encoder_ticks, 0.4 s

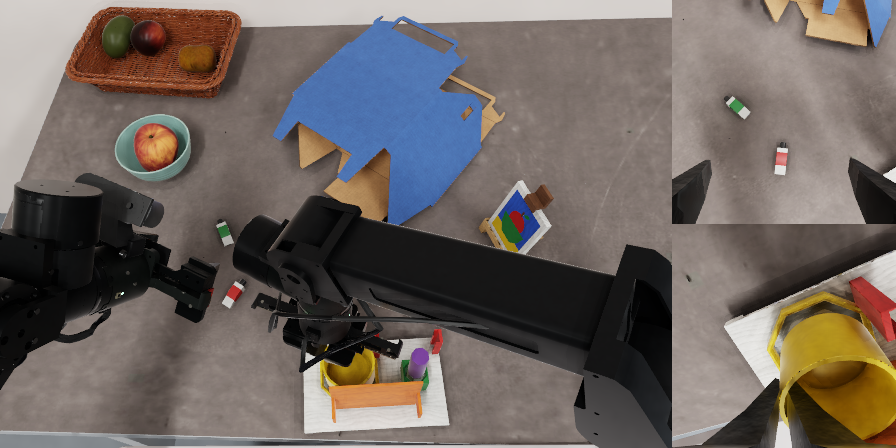R joints 60 118 97 -70 -8 82, 180 49 77, -14 6 -99, -38 -93 -1, 4. L joints -17 56 52 -45 7 8, 261 205 191, 57 -29 -77, -45 -89 0, 81. Camera -1 1 710, 50 5 -87, 0 -100 -5
2734,3392,3156,1256,1962,2981,4,1857,2689,2640,1540,2122,2138,81

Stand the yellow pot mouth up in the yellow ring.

2732,3398,3136,1285,1957,2977,0,1857,2689,2640,1540,2122,2138,82
